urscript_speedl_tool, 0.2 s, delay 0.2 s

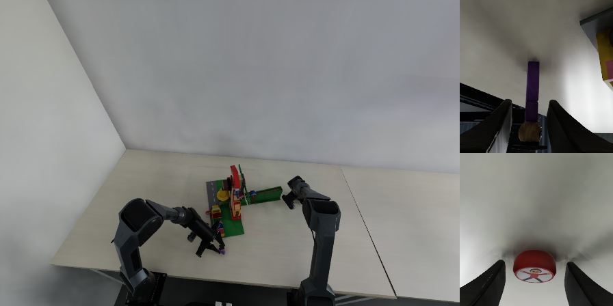R 431 888 522, 46 86 20, -41 1 91, 49. L -15 860 253, 61 71 -36, 51 0 86, 30. Camera 906, 2 72 69, 100 -3 0

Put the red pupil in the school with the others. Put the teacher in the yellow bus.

speedl(in_tool([0.001, 0.001, 0.003, 0.01, 0.01, -0.01]), a=5) # right
rq_move(235) # right
speedl(in_tool([0.000, 0.000, 0.010, 0.00, -0.02, 0.00]), a=5) # left
rq_move(210) # left
